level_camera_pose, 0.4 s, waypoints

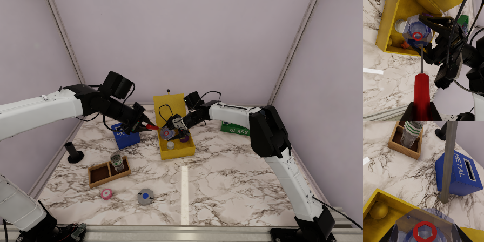R -53 544 553, -84 52 -15, -43 -49 75, 61. L -105 424 466, 64 72 29, 54 -68 50, 18. Camera 643, 1 65 76, 100 -2 0
R487636388416552485457451575061 L474606367564572529554432550018

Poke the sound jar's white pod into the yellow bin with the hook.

R486633388415550485457449574020 L475607367564571528553432550000
